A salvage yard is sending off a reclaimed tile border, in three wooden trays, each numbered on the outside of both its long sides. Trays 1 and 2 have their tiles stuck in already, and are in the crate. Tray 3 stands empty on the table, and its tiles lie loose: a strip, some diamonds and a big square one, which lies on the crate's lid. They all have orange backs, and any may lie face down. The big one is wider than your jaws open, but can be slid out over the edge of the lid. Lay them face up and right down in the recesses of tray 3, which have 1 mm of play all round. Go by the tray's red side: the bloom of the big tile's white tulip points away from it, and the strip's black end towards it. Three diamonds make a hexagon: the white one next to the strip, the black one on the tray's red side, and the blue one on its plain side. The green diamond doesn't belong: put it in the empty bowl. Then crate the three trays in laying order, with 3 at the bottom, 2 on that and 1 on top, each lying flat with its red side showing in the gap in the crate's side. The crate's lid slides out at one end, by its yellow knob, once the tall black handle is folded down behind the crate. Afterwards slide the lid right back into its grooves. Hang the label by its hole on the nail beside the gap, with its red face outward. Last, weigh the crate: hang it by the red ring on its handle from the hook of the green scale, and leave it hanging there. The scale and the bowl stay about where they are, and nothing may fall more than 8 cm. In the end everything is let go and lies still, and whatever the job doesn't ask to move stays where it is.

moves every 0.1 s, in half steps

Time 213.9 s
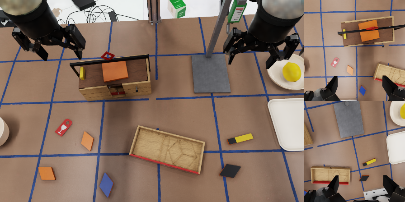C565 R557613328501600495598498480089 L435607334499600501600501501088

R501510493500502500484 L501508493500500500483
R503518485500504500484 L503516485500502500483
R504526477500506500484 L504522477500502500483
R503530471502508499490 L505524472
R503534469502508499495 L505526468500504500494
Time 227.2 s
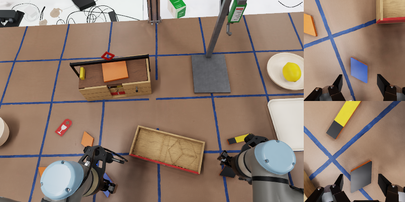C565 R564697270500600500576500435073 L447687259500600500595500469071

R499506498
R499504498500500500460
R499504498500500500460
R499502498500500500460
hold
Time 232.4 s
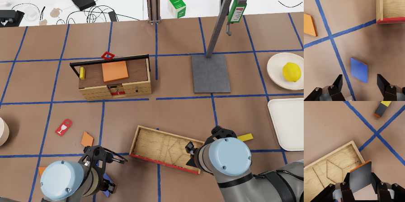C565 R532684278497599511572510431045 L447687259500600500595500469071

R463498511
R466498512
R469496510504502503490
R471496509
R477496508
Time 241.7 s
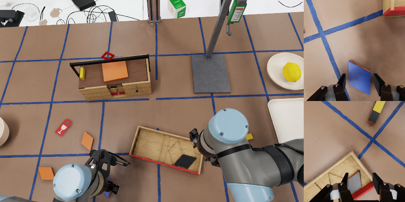C565 R536682284500600499560499420052 L447698258500600500595500469052

R545498516500512500500 L500500500500500500460
R547498515500512500500 L500500500500500500460
R547498515500512500500 L500500500500500500460
R541498512500512500500 L500500500500500500460
R542498514500512500500
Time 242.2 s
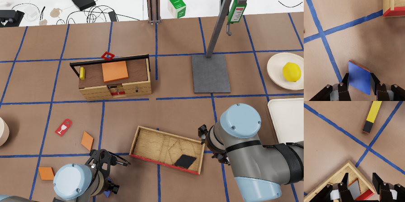C565 R543682287500600499555499417052 L447698258500600499595500469045

R542498514500512500500
R543498515500512500500
R544498515500512500500
R545498516500512500500
R547498515500512500500
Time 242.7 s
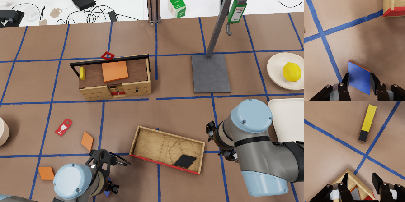C565 R549682289500600499550499413052 L447698258500600499595500469045

R547498515500512500500
R542498514500512500500
R542498514502512499500
R542498514502512499500
R542498514502512499500
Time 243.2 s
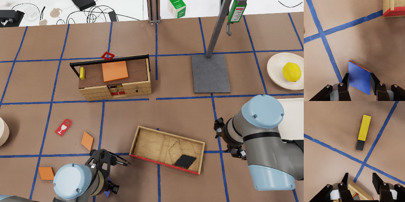C565 R555681292500600499544499410052 L447698258500600499595500469045

R545498516501512502500
R545496516501512502500
R546496518501512502500
R545498516500512500500
R540498515500510500500
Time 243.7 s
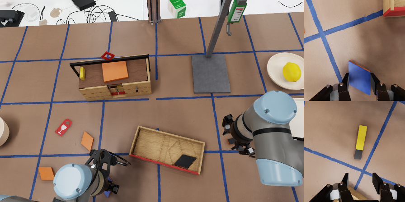C565 R562681294500600500539500408052 L447698258500600499595500469045

R540498515500512500500
R541498516500512500500
R543498515500512500500
R545498516500512500500
R545498516500512500500
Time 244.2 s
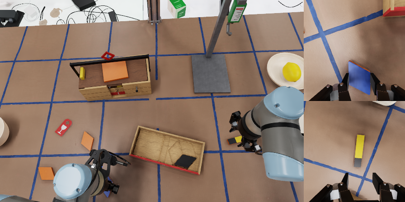C565 R568681297500600500533500406052 L447698258500600499595500469045

R543500515500512500500
R540500515500510500500
R535500515500510500500
R533500514502508499500
R526500511502506499500
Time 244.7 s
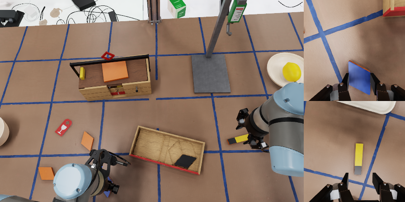C565 R574681299500600499528499404052 L447698258500600499595500469045

R520504507
R515510506500504500500
R512514505
R511516503
R508518502500504500500
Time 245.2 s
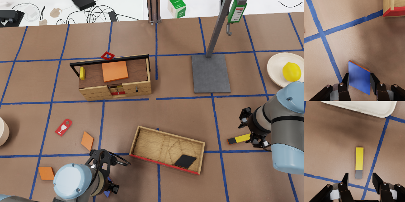C565 R577682300500600500526500403052 L447698258500600499595500469045

R508516502
R507516501
R505514502
R505514502
R504512500
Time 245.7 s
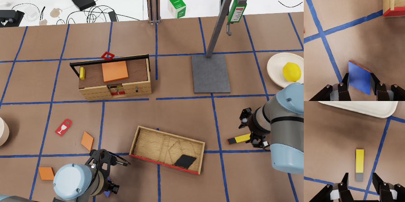C565 R578684300500600500525500403052 L447698258500600499595500469045

R504512500
R504510500
R504510500
R503508501
R503508501500502500500
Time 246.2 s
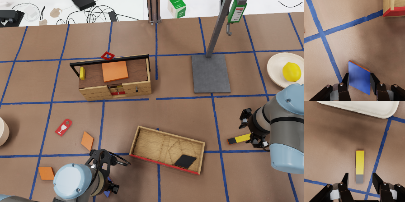C565 R578685300500600500525500403052 L447698258500600499595500469045

R503508501
R503508501
R504510500
R504510500
R504510500
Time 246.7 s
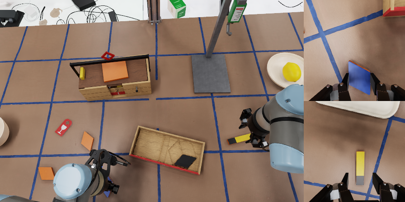C565 R579686301500600500524500403052 L447698258500600499595500469045

R502508499
R502506499
R502504499
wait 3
L500488500
L501476502
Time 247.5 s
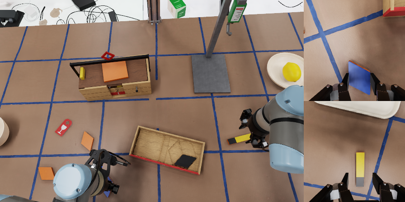C565 R579687301500600500524500403052 L447698258500600499595500469045

L503464501
L504456503
L504452503
L503450501
L503450501
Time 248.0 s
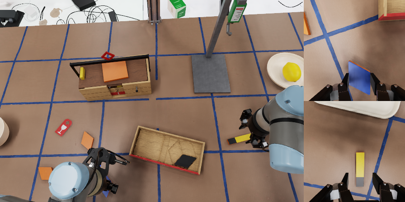C565 R579688301500600500524500403052 L447693258500600499595500469045

L503456501
L512464505501498502490
L524472510501496502490
L533478514499494503490
L538482516499492503490
